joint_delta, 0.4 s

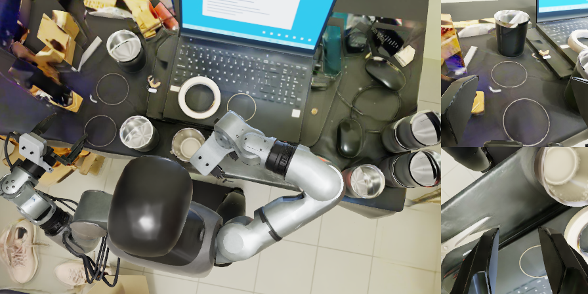R joints -117 -68 87 -36 26 18 75, 191 -69 132, -9 7 -99, 55 84 1, 32. L joints 12 18 78 -41 -23 51 -82, 153 285 135, 90 -33 -28, -33 -94 4, 82. Camera 90 -81 1007, 11 2 -99, 22 -98 0

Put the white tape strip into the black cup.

R542401512541475339535500 L500500500500500500500501
